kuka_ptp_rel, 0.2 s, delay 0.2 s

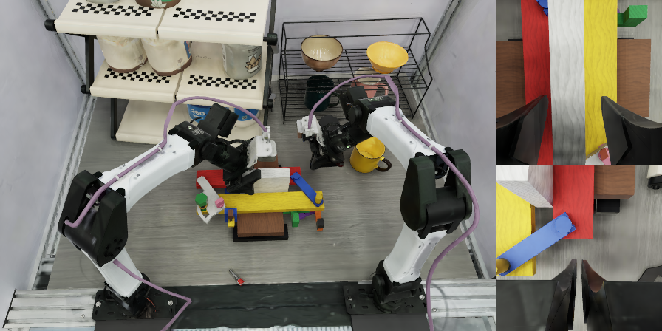R joints 10 101 79 -60 -43 -78, 324 -151 126, -1 71 -71, 100 1 0, 5. L joints -36 95 75 -39 36 44, 270 13 145, -1 -72 -70, -100 0 1, 59. Camera -193 21 953, 53 0 -85, -2 -100 -1

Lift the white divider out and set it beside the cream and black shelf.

R: GRIP(5.3)
L: PTP_REL {A1 -0.28, A2 0.40, A3 -0.45, A4 1.14, A5 0.09, A6 -0.34}
